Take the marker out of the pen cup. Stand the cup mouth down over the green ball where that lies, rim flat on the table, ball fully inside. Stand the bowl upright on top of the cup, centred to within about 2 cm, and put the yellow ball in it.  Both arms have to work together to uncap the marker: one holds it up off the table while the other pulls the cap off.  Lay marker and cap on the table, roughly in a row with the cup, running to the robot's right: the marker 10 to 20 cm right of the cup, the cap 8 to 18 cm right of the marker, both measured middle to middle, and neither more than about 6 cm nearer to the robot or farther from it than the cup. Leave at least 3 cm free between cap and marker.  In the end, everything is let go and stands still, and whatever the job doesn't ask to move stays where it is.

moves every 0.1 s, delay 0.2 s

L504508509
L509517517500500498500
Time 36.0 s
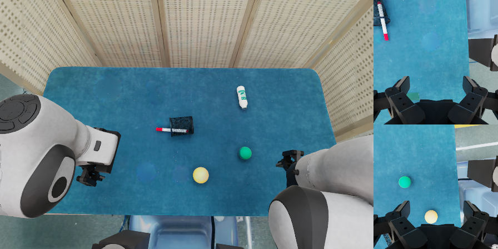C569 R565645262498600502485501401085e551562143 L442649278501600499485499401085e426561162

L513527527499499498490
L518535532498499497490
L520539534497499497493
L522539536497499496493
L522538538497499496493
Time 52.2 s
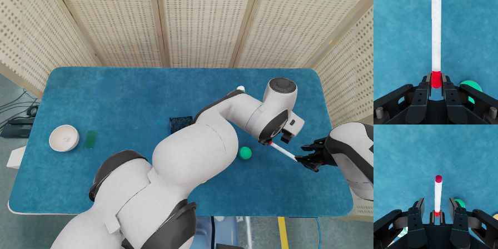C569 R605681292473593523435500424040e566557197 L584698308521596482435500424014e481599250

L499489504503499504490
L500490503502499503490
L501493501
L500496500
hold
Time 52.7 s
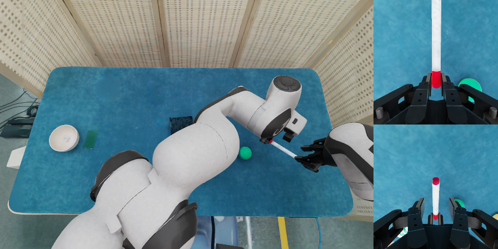C569 R605681291473593523435500424040e566557197 L585696309519597483435500424014e482600250

L498501500
L498501500
L498501500
hold
hold
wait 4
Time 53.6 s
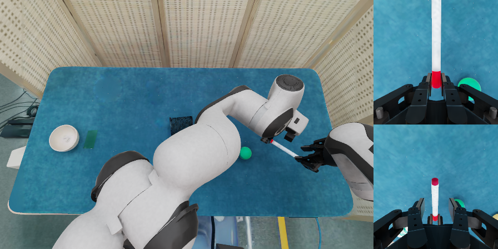C569 R605681291473593523435500424040e566557197 L585696309518597484435499424014e482600249

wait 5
R496514504
R493528508500501500500
R494529508
R496535510
R497536511
R499528510
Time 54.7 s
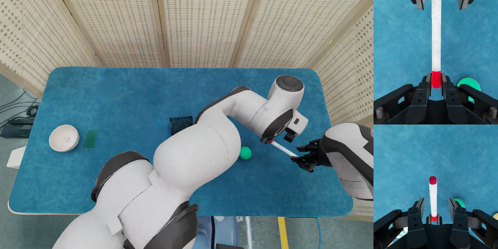C569 R603685292471593524434499425040e566557200 L584696309518597484435499424014e482600249

R501520509
R503511508
R505506509
R505504509
R504504509
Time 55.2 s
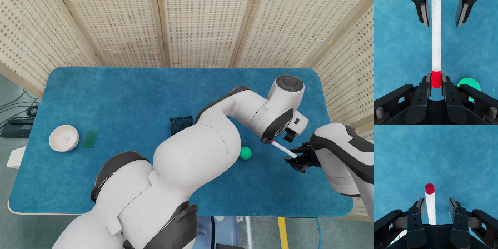C569 R601692292471593523434498425040e566559205 L584696309518597484435499424014e482599249

R503504507501500498460
R502505505500500498460
R502504503500500499463
R501502501499500500473
R501500500500500500482
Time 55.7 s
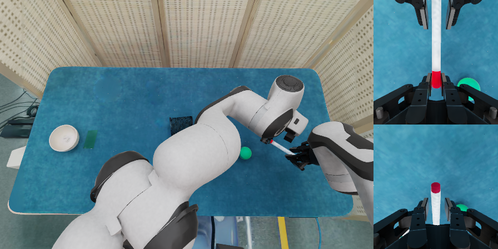C569 R602693294473593524434500425023e566559207 L584696309518597484435500424014e482599249

R501499499500500500487
R501499499500500500487
R501499499500500500487
R501499499
R501499499
R501499499
R501499499
R501499499 L495500503
L491501507
L486502511
R501499498 L482503514
R501499498 L471505523
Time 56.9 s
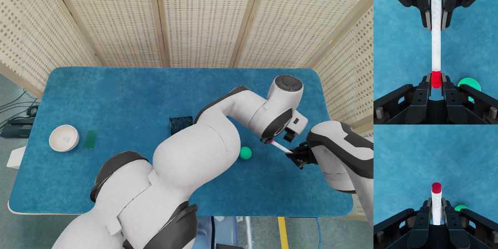C569 R602693295473593523435500424013e566560208 L584696309519597484435500424014e482599249

R502500497 L461508532
R504500495 L462508531
R507513493500501502490 L466507528502500502490
R505526493502501504490 L477505518
R499539495503499505490 L491502504
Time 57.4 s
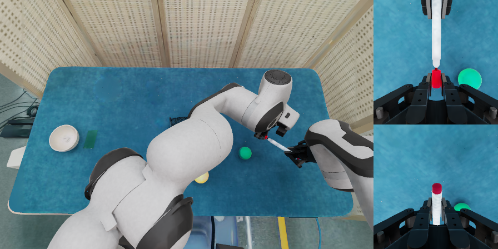C569 R601693296473593524435501424013e566560209 L578697315520596483435500424014e479599251

R494545498503498506490 L499501497
R492544501503498505490 L501501496
R492534505503498504490 L501502498
R493527508502498502490 L499502502
R494521510 L498502504
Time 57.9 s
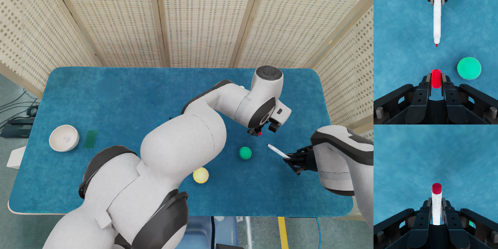C569 R603705292468591527434499425013e569564215 L574697317519597483435499424014e477598252

R494518510 L498501504
R494516510 L499501503
R494515508 L499501503
R494511508 L499501502
R494511507
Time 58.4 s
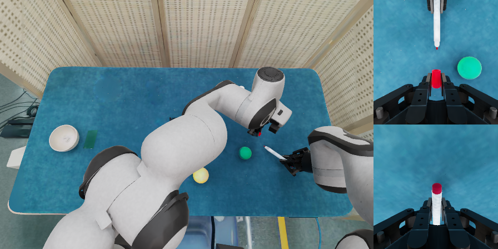C569 R603712292467590528435499424013e571567221 L574698317519597484435500424014e477598252

R494510507
R494511507
R494511507
R494508507
R494506507
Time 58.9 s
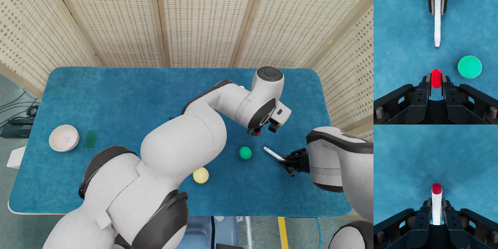C569 R603715292467590528435499424013e571569224 L574698318518597484435500424014e477598252

R494504508
R494503508
R494502507
R495502506
R497502503
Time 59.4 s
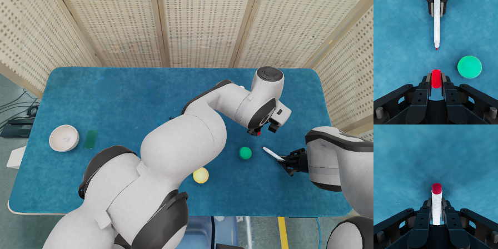C569 R603716293467590528435499424013e572570225 L574698318518597484435500424014e477598252

R499501501
hold
hold
hold
hold
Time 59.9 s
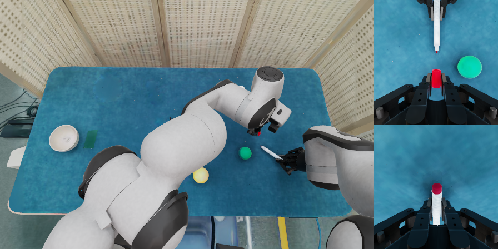C569 R602717294467590528435500424013e572570225 L574698318518597484435500424014e477598252

hold
hold
R499500500500500501523
R499500500500500501523
R499499500500500501522
R499500500500500501513
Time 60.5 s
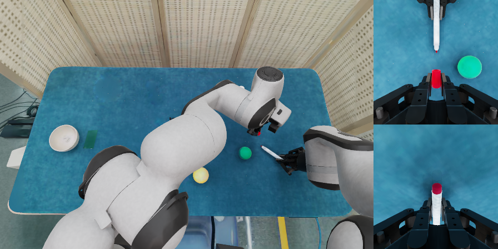C569 R602717294467590528435500424018e572570225 L574698318518597484435500424014e477598252

R499500500500500501505
hold
hold
hold
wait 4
R503488498 L508500498499496498490
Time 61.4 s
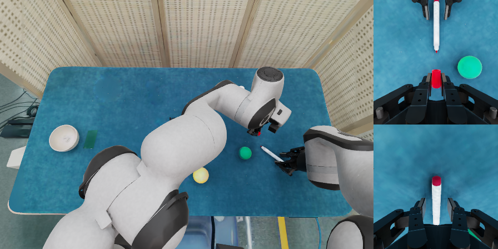C569 R602717294466590528435500424036e572570225 L574698318518597484435500424014e477598252

R506476496 L515500495499492496490
R509463492 L524500491497487493490
R511452487499501499500 L529500487496484491490
R510449484 L527501486495484491490
R511453474498503499511 L526501486495483491490
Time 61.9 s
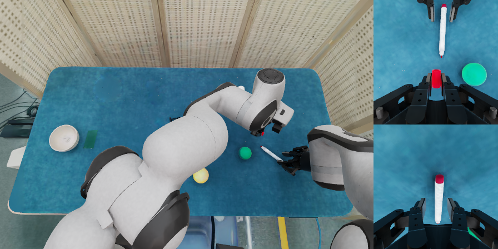C569 R604713294466590529436500423036e572569223 L579698317523596486441502419014e478599252

R512458465496504498511 L526501486495482490490
R511465462495505498508 L524500487495483491490
R513472457494506497513 L524500486495482491490
R514476455494507496512 L524500486495482491490
R514481455494507496513 L523500486495483491490
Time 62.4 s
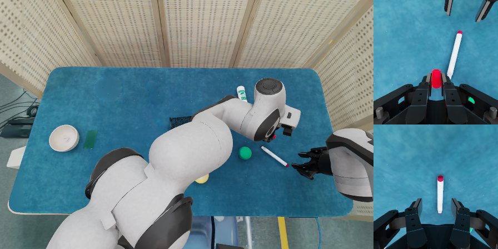C569 R612699288470591528433501425047e571562210 L590698313537592488459505409014e480599251

R516482455494507496518 L525501486495483491490
R518483454494508495513 L526502486495482491490
R517484457495508494510 L525502487496483491490
R518483457495508494514 L529504485496482491490
R518483457495508493513 L533506484495482490490
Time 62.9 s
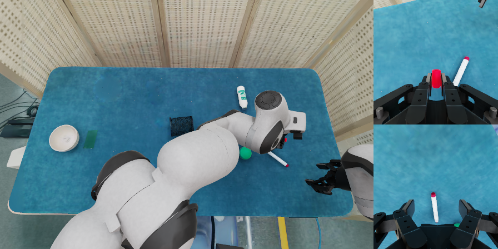C569 R620694274475594524428498430072e570558199 L600698309550587493479504402014e482600249

R518484460496508493510 L533507484495483491490
R510488472497506495500 L535513484496487493490
R502492484499504496500 L537518486497490495490
R497496492499503497500 L538520490498493496490
R495498496499502497500 L534518495499494497490
